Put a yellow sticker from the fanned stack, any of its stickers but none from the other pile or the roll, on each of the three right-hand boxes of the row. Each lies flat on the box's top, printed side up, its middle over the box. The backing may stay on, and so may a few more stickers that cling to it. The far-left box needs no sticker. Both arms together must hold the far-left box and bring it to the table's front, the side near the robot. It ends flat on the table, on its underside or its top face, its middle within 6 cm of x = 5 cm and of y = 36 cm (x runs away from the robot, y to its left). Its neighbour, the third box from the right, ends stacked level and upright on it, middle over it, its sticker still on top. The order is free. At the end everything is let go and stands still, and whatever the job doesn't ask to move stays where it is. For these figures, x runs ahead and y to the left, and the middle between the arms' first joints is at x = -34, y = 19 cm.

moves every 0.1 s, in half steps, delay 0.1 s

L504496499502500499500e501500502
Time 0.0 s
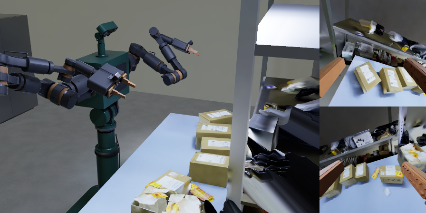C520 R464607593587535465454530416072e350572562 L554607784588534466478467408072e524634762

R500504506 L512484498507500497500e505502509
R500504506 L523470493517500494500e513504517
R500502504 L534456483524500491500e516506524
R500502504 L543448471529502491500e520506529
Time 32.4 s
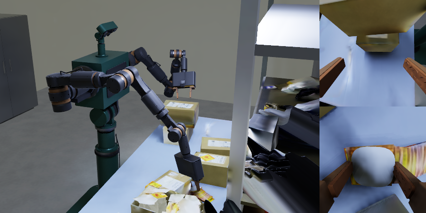C520 R533718588523597492552480417048e462592598 L533670764498581441404514523072e520673851

R500494500500500500510
R500492500500500500518
R502490499500500500513
R495486504502500499506
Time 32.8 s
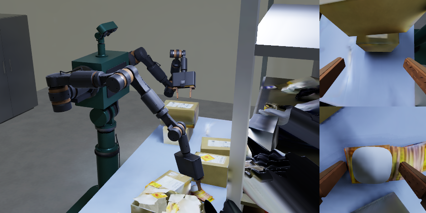C520 R533716588523597492552480417069e461591598 L533670764498581441404514523072e520673851

R490484508
R490484508
R490482508
R493488505
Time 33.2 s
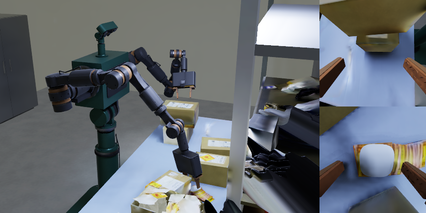C520 R531713590523597493552482417072e460588598 L533670764498581441404514523072e520673851

R500496500
hold
hold
R504510499499496498500
R505522496499494498500
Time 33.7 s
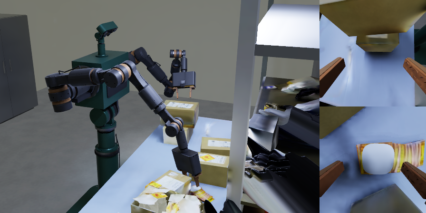C520 R530712590523597493553481417072e459587598 L533670764498581441404514523072e520673851

R505522496500494500500
R505516496500492500500
R505510496500494500500
R505508496500494500500
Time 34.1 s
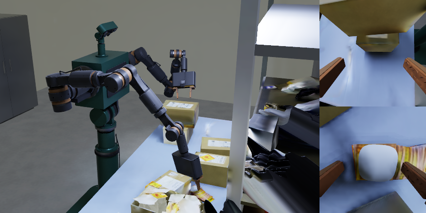C520 R531716589524597494556481420072e460590597 L533670764498581441404514523072e520673851

R505504496
R502504495
R504502494
R504502494
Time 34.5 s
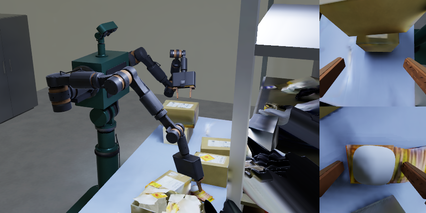C520 R532717588525597494558480421072e460592595 L533670764498581441404514523072e520673851

R506500493
R506500493
R505500496500500500486
R502502499500500500486
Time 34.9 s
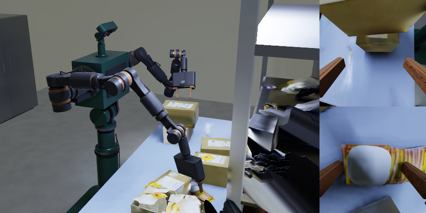C520 R534718587525597494559480421069e460593595 L533670764498581441404514523072e520673851

R500502500500500500478
R500502500500500500483
R500500500500500500492
R500500500500500500492
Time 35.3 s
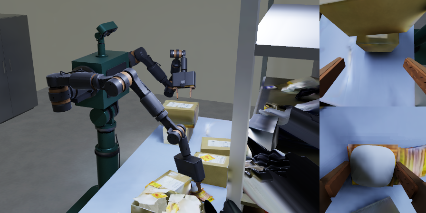C520 R534718587524597494559480421052e460593595 L533670764498581441404514523072e520673851

R499500498500500500492
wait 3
R500496500
R500490500
R496476501
R494464500
R486432503
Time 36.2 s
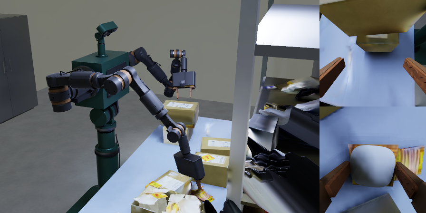C520 R533715587525597494559480421052e459590595 L533670764498581441404514523072e520673851

R476404505
R476394509
R480392510
R500416540506502498490
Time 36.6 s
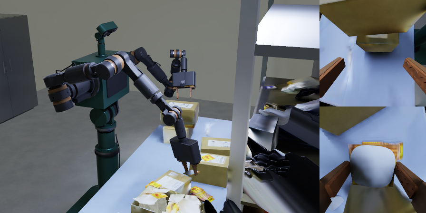C520 R528695589524597494559481422052e453575597 L533670764498581441404514523072e520673851

R524434570509502495490
R540464588511502496490
R547488596511502496490
R548496599511500496490
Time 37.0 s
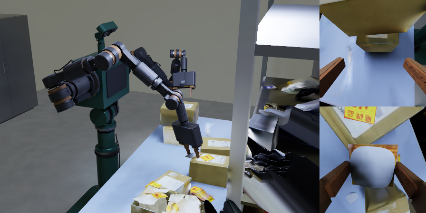C520 R533684603527596500557484419052e450569603 L533670764498581441404514523072e520673851

R549494597511500496490
R549494595511502496490
R549496597512502498490
R549496597512502498490
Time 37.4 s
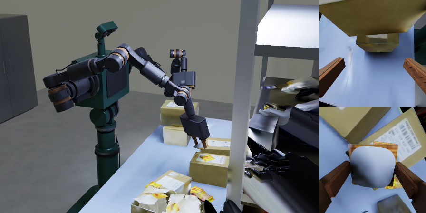C520 R544682625530595509556490417052e456573611 L533670764498581441404514523072e520673851

R549496597511502496490
R549496597511502496490
R548496597511502496490
R538514571509500496490
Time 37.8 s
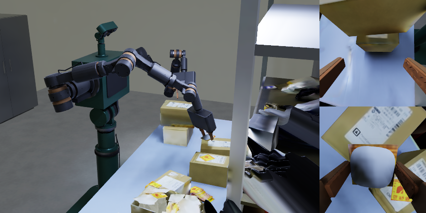C520 R554681643532593516554495416052e462579620 L533670764498581441404514523072e520673851

R522536547506500498490
R510540522
R502538506
R500518500
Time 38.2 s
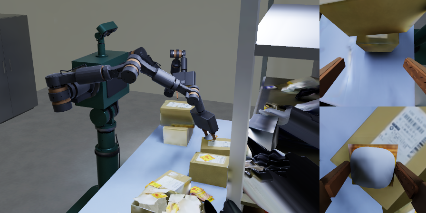C520 R559688655534592520554499416052e466587625 L533670764498581441404514523072e520673851

hold
hold
hold
hold
R500500500500500500514
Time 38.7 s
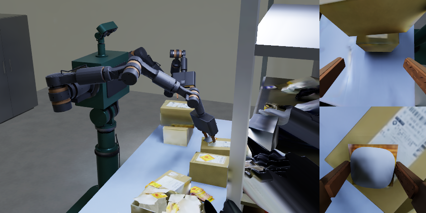C520 R559690655533592521554499416052e467588625 L533670764498581441404514523072e520673851

R500500500500500500514
R500500500500500500508
hold
hold
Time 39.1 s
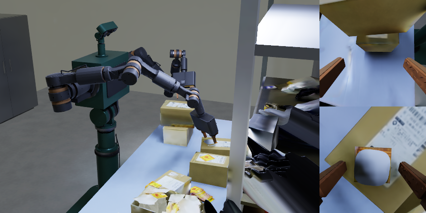C520 R559690655533592521554499416065e467588625 L533670764498581441404514523072e520673851

hold
R499466496500500500505
R498434494500500500505
R479446455494500502500
R455472416489498504500
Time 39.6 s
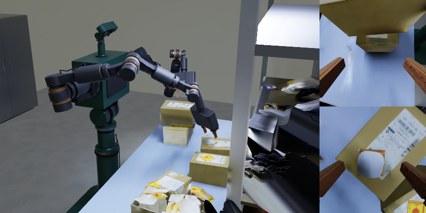C520 R559683654534592520554499416070e465584625 L533670764498581441404514523072e520673851

R447486400488498502500
R444494397488500502500
R441496394487500505500
R443498393487498505500
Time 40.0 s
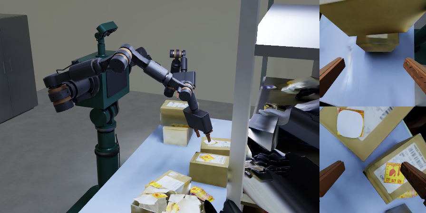C520 R546679632530595512555493417070e457572615 L533670764498581441404514523072e520673851

R443498395489498504500
R441498396489500504500
R441500396487500505500
R443502395487498505500
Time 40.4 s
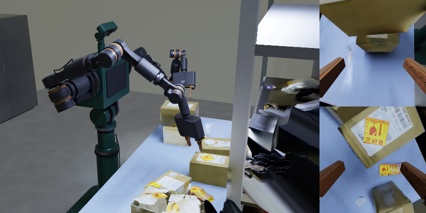C520 R533679609527596502557486419070e450567606 L533670764498581441404514523072e520673851

R460530410489498504500
R473558423493500503500
R494580455
R511594483
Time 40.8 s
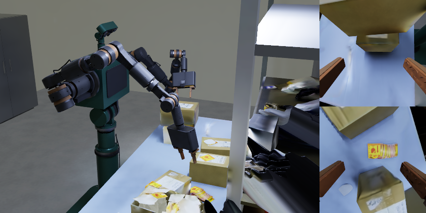C520 R526688591524597495558481421070e448569598 L533670764498581441404514523072e520673851

R518594495
R518586495e541566502
R514574497e534558504
R510562498
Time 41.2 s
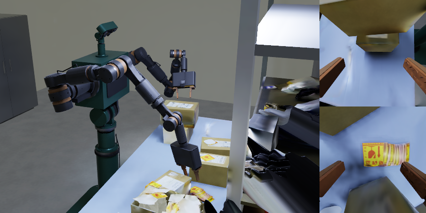C520 R530706589524597495558482421070e456581596 L533670764498581441404514523072e520673851

R504534500
R500508500
hold
hold
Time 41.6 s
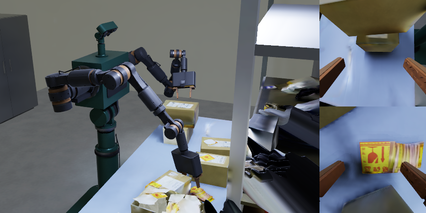C520 R530713588523597495558482421070e459587596 L533670764498581441404514523072e520673851

hold
R504512499
R509524496498498501500
R509522496
R507516495
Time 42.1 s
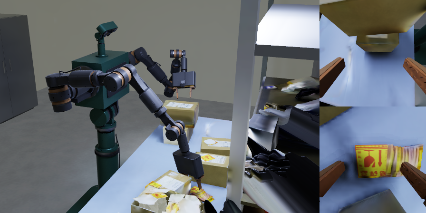C520 R532715588524597494559481421070e460590596 L533670764498581441404514523072e520673851

R505512496500498500500
R505508496
R505504496
R503504497
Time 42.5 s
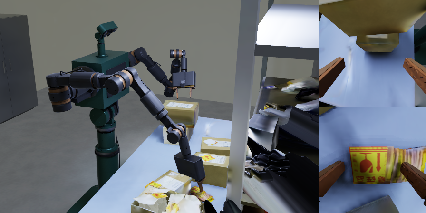C520 R534717587524597494560481422070e461592596 L533670764498581441404514523072e520673851

R504504494
R504502494
R506500493
R506500493
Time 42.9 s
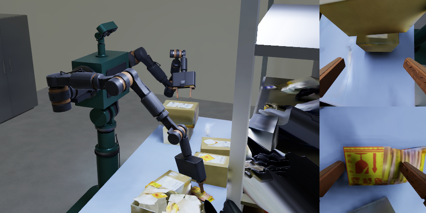C520 R535718586524597494560481422070e461594596 L533670764498581441404514523072e520673851

R502502495498500501488
R501502497498498501488
R500502500500500500480
R500502500500500500484
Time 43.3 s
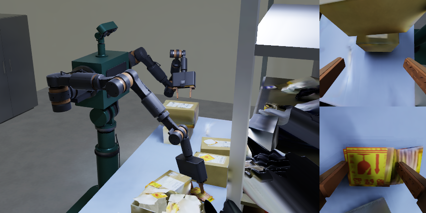C520 R535718584524597494560480422056e461595595 L533670764498581441404514523072e520673851

R500502500500500500492
R500502500500500500492
R500502500500500500492
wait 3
R500496500
R498490501
R496476501
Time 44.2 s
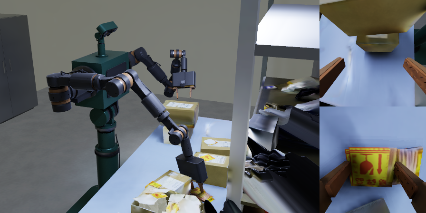C520 R536718584524597494560480422052e461595595 L533670764498581441404514523072e520673851

R494466500
R488438502
R480412503
R477400507
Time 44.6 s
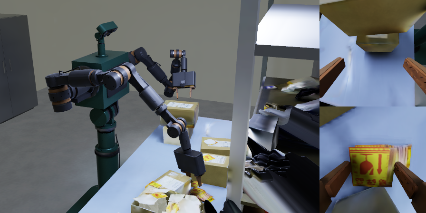C520 R533708586524597494560481423052e458586596 L533670764498581441404514523072e520673851

R478394509
R483402534
R485412561502500499490
R491438589504498500490
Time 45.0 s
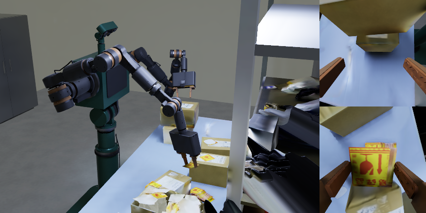C520 R528689589524597494560480422052e450570599 L533670764498581441404514523072e520673851

R498460608504500499490
R498468614504500499490
R496470615504498500490
R496470615504498500490
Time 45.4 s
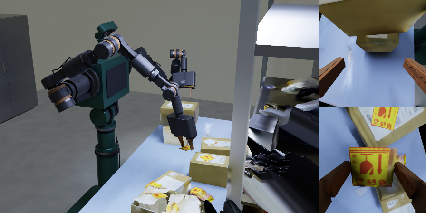C520 R526679611523597498560484422052e447561612 L533670764498581441404514523072e520673851

R498470614504498500490
R498470612
R498470612504500500490
R498470614
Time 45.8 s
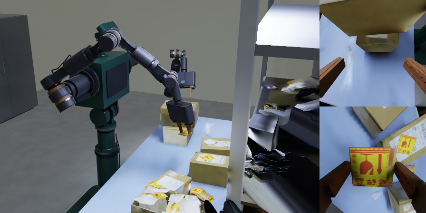C520 R526672636523597501560487421052e446557626 L533670764498581441404514523072e520673851

R498470614504498500490
R499470616
R498470614504500499490
R496472615504500499490
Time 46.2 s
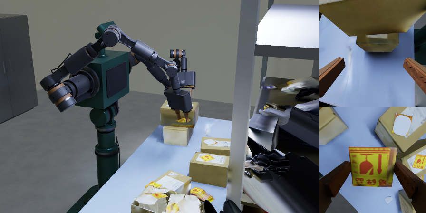C520 R525665664522597505561491421052e444556642 L533670764498581441404514523072e520673851

R498474612504498500490
R498480612504498500490
R499484611504500500490
R499490610504498500490
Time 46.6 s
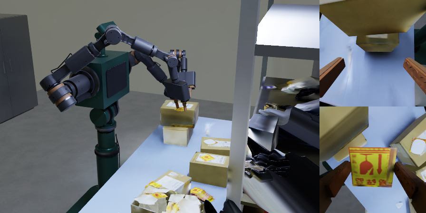C520 R524660689522597509561494421052e443558656 L533670764498581441404514523072e520673851

R498496608506498498490
R498502608506500500490
R497506606504500500490
R496516591504498500490
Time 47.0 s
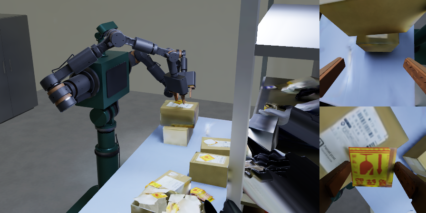C520 R524659712522597513561497421052e443564667 L533670764498581441404514523072e520673851

R496526579
R499530543
R500532511
R499520498
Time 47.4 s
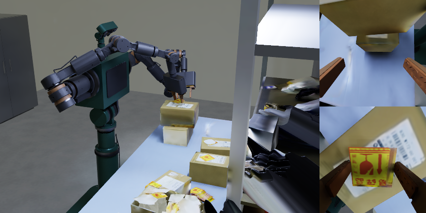C520 R523663726521597516562499421052e445571675 L533670764498581441404514523072e520673851

R500504500
hold
hold
R500500500502500499514
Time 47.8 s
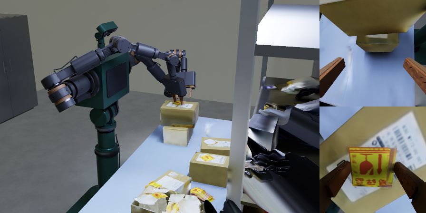C520 R523666725521597515562499421052e446572674 L533670764498581441404514523072e520673851

R500500500502500499514
R500500500500500500508
hold
hold
